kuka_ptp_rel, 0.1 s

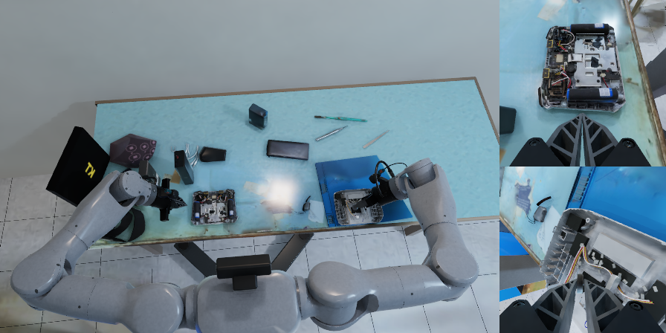R joints -36 -3 14 -76 44 44 82, 286 -402 50, -9 60 -79, 39 -71 -58, 6. L joints -6 -14 26 -106 -38 10 -56, 335 200 56, -1 -56 -83, -100 2 0, 0. Camera -14 -10 1219, 38 -3 -93, -8 -100 -1

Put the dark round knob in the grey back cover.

R: PTP_REL {A1 -0.04, A2 -0.09, A3 -0.03, A4 0.11, A5 -0.01, A6 -0.04, A7 -0.01}
R: GRIP(0.0)
